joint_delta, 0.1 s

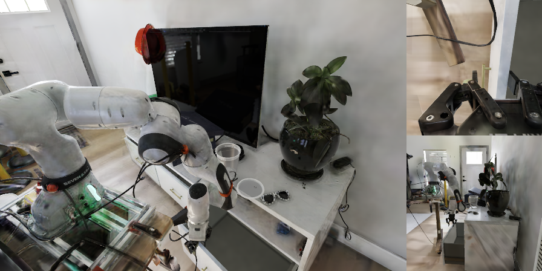R joints -61 93 16 -82 113 202 -67, 187 -306 270, -10 5 -99, 94 -32 -11, 51. Camera -203 -629 1168, 73 45 -52, 48 -88 -9

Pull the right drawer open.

R502521493514512526489499
